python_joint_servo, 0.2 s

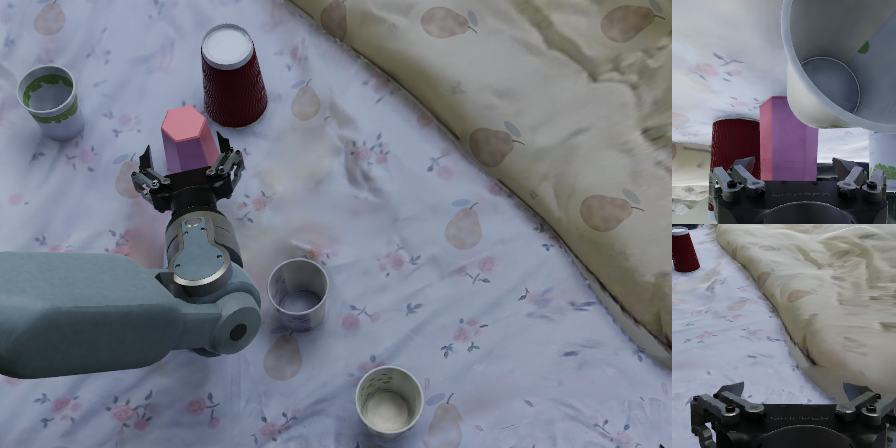R joints -110 76 72 136 17 -31 -39, 309 -326 114, 80 22 -56, 29 -96 4, 104. L joints -29 -57 102 -93 69 36 61, 663 236 64, 89 25 -39, -27 96 1, 84. Camera 124 36 913, 45 1 -89, 2 -100 0
right.servo_j([-1.919, 1.333, 1.261, 2.380, 0.296, -0.546, -0.685])
right.gripper.move(0.104)
left.servo_j([-0.507, -0.997, 1.773, -1.623, 1.210, 0.627, 1.070])
left.gripper.move(0.084)

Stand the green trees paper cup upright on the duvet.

left.servo_j([-0.530, -0.931, 1.733, -1.781, 1.297, 0.608, 1.183])
left.gripper.move(0.086)
